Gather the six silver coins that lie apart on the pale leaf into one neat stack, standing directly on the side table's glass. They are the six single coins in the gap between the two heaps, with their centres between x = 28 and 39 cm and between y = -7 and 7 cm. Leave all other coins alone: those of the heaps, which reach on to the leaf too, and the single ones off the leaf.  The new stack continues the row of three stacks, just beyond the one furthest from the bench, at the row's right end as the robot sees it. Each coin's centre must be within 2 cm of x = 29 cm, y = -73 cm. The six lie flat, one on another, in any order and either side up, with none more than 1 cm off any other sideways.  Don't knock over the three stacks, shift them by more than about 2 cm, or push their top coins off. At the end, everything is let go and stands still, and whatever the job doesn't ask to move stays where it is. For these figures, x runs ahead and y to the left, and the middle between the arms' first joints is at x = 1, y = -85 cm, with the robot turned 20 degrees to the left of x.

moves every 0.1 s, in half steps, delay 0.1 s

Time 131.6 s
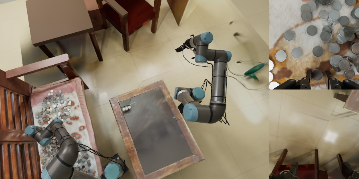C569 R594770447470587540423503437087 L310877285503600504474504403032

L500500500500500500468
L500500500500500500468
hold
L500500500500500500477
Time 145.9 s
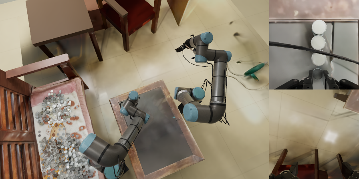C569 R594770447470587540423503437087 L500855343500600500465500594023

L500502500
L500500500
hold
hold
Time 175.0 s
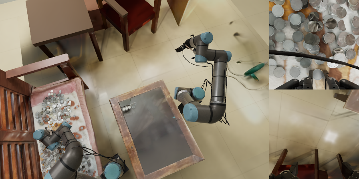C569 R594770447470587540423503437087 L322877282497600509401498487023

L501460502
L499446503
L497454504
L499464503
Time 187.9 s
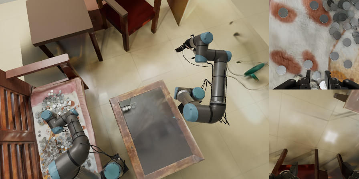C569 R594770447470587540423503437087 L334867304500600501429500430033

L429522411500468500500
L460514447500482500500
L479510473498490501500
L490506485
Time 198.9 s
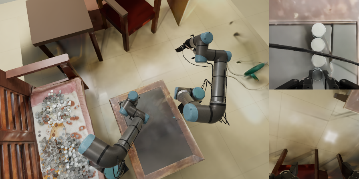C569 R594770447470587540423503437087 L499854342500600500466500594023

hold
hold
hold
hold
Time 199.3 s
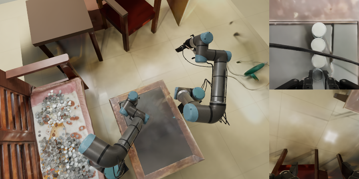C569 R594770447470587540423503437087 L499855342500600500466500594023

hold
L500502500
L500504500
L500508500
L500510500
L500508500
L499506498
L499504498500500500514
L499502498500500500509
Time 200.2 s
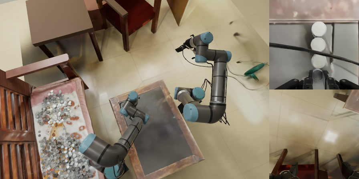C569 R594770447470587540423503437087 L499856342500600500466500594023

L500502500500500500509
L500502500500500500509
L500488500500500500509
L500476500
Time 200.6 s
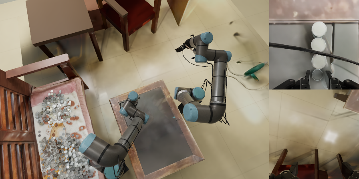C569 R594770447470587540423503437087 L499856342500600500466500594032

L500448500
L501420502
L501410502
L500408500
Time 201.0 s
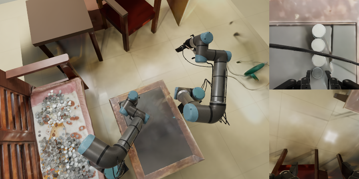C569 R594770447470587540423503437087 L499850342500600500466500594032

L500420500
L500432500
L500452500
L500468500
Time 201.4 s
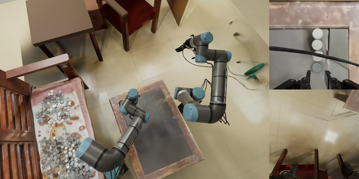C569 R594770447470587540423503437087 L499842342500600500466500594032

L500480500
L501486502
L501492502
L501496502
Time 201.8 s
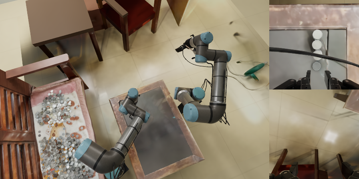C569 R594770447470587540423503437087 L499839342500600500466500594032

hold
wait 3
L488504504500496500500
L460510515500486500500
L412518531498470501500
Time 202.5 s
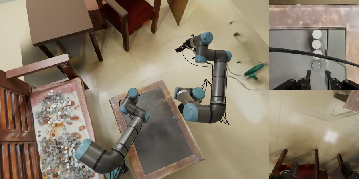C569 R594770447470587540423503437087 L498839343500600500465500594032

L352530546498452501500
L290540556498432501500
L227548558500412500500
L271540543500428500500
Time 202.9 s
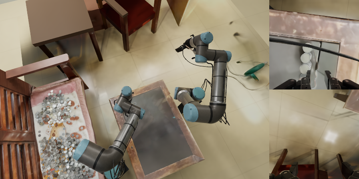C569 R594770447470587540423503437087 L480842349500600500446500584032

L230546530500416500500
L299534515500438500500
L246544500500422500500
L192554477500406500500
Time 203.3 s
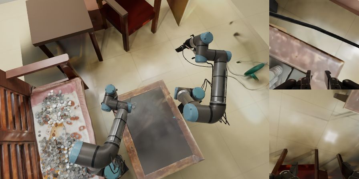C569 R594770447470587540423503437087 L454847352500600500425500566032

L241546474500420500500
L193554445500406500500
L271540450500430500500
L228548417500414500500
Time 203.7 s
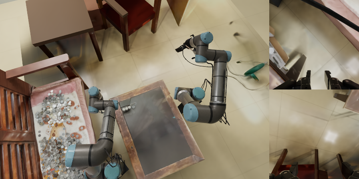C569 R594770447470587540423503437087 L417853349500600500405500531032

L295538431500436500500
L249548392500420500500
L309536412500438500500
L269546374500422500500
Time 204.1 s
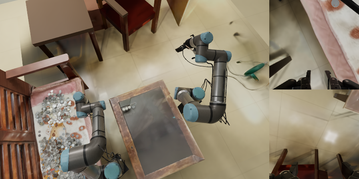C569 R594770447470587540423503437087 L392857340500600500400500505032

L325536399500440500500
L294544361500428500500
L282548331499420498500
L324540358499436498500
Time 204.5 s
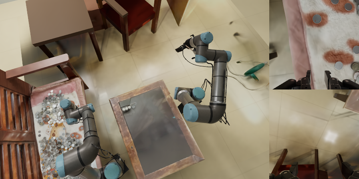C569 R594770447470587540423503437087 L365863325500600500404500473032

L325542340499432498500
L343540339500436500500
L360538346500440500500
L391530373500452500500
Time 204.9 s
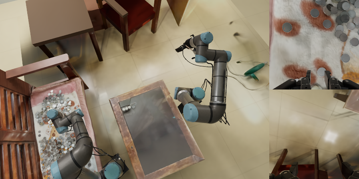C569 R594770447470587540423503437087 L344867306500600500415500447032

L427522410500466500500
L457514446500480500500
L478508471500490500500
L490506485
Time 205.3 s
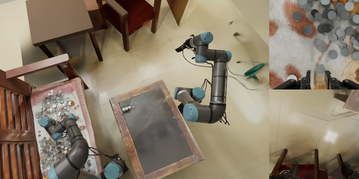C569 R594770447470587540423503437087 L336870296500600500423500436032

L495504491
L497504495
L498502496
L501502497
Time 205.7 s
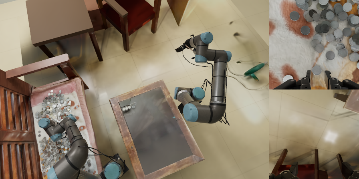C569 R594770447470587540423503437087 L335870295500600500423500436032

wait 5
L501514502501500502500
L502540504508500507500
L502552504509500509500
L501546502509500509500
L501532502507500505500
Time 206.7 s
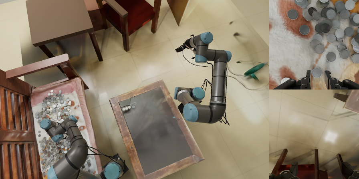C569 R594770447470587540423503437087 L335874295498600503423500436032

L501518502
L501510502
L500504500
hold
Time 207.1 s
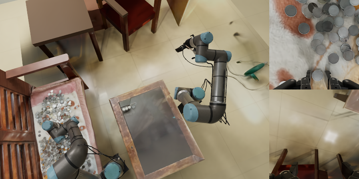C569 R594770447470587540423503437087 L335876295497600504423500436032

hold
hold
L500502500
hold
hold
hold
hold
hold
L500502500
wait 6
L500500500
hold
hold
L500500500498500501468
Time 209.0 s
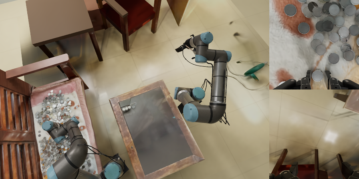C569 R594770447470587540423503437087 L335877295496600505423500436032

L500500500498500501468
L500500500498500501468
hold
L502498499500502500478
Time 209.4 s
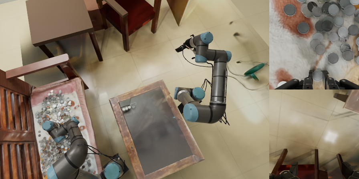C569 R594770447470587540423503437087 L335877295496600504424500436023

L502496499500502500478
L502496499500502500478
L502496499
L500484500
L500472500
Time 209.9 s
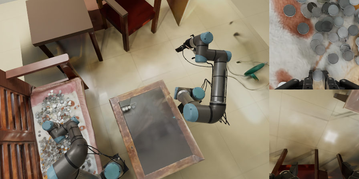C569 R594770447470587540423503437087 L335877294496600504423500436023

L500458500
L499446503
L499454503
L499466503
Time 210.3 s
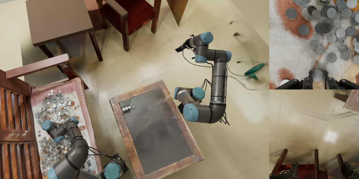C569 R594770447470587540423503437087 L335872294496600504423500436023

L499478503
L499486503
L499492503
L498496501
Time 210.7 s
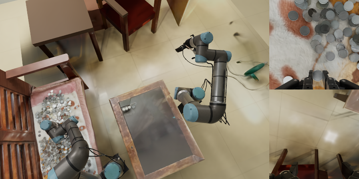C569 R594770447470587540423503437087 L335869294496600504423500436023

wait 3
L500504500
hold
hold
L500504500
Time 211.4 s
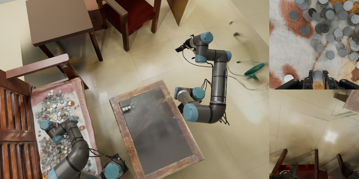C569 R594770447470587540423503437087 L335869295496600505423500436023

L501504497
hold
hold
hold
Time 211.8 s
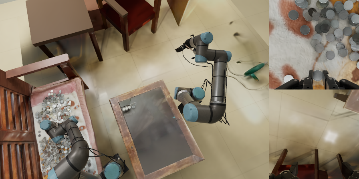C569 R594770447470587540423503437087 L335870294496600504423500436023

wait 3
L507496512500502500490
L528490539500512500490
L564482581500528500490
L611470631500548500490
L664458675498568501490
L643462648498560501490
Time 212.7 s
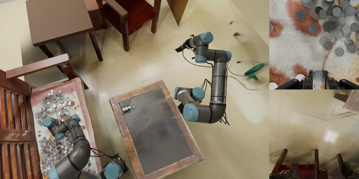C569 R594770447470587540423503437087 L342868302497600504417500444023

L687456670497572499490
L732448682497586499490
L695456647497572499490
L749446659498586501490
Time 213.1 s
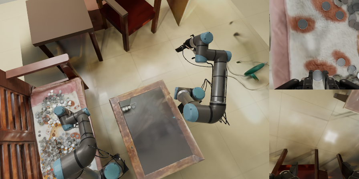C569 R594770447470587540423503437087 L367863325498600504403499476023

L690458613498564501490
L750450622498582501490
L693460589498562501490
L758450595498582501490
